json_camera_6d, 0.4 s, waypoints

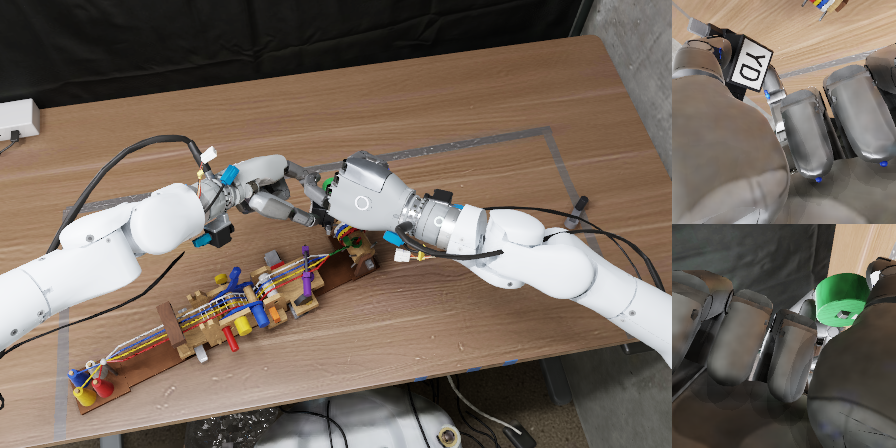R -2 -59 947, -21 -41 89, 80 46 40, 45, tips -67 -135 234, -63 -191 234, -30 -145 134, -9 -147 131, 10 -153 122. L -33 -19 969, 62 56 55, -3 -68 73, 25, tips -60 151 223, -60 187 225, -30 153 127, -9 155 123, 10 160 115. Camera 1131, 0 -47 -88
{"right": {"position": [-0.002, -0.059, 0.947], "rotation": [0.569, -0.789, -0.234, 0.797, 0.457, 0.396], "gripper": 0.045, "thumb": [-0.067, -0.135, 0.234], "index": [-0.063, -0.191, 0.234], "middle": [-0.030, -0.145, 0.134], "ring": [-0.009, -0.147, 0.131], "little": [0.010, -0.153, 0.122]}, "left": {"position": [-0.033, -0.019, 0.969], "rotation": [-0.783, 0.472, 0.406, -0.032, -0.681, 0.731], "gripper": 0.025, "thumb": [-0.060, 0.151, 0.223], "index": [-0.060, 0.187, 0.225], "middle": [-0.030, 0.153, 0.127], "ring": [-0.009, 0.155, 0.123], "little": [0.010, 0.160, 0.115]}}

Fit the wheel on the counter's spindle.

{"right": {"position": [-0.003, -0.055, 0.943], "rotation": [0.567, -0.790, -0.234, 0.798, 0.456, 0.395], "gripper": 0.054, "thumb": [-0.068, -0.132, 0.234], "index": [-0.064, -0.194, 0.235], "middle": [-0.030, -0.145, 0.134], "ring": [-0.009, -0.147, 0.130], "little": [0.010, -0.154, 0.122]}, "left": {"position": [-0.034, -0.020, 0.970], "rotation": [-0.784, 0.473, 0.402, -0.037, -0.681, 0.731], "gripper": 0.000, "thumb": [-0.060, 0.151, 0.223], "index": [-0.060, 0.187, 0.225], "middle": [-0.030, 0.153, 0.127], "ring": [-0.009, 0.155, 0.123], "little": [0.010, 0.161, 0.115]}}
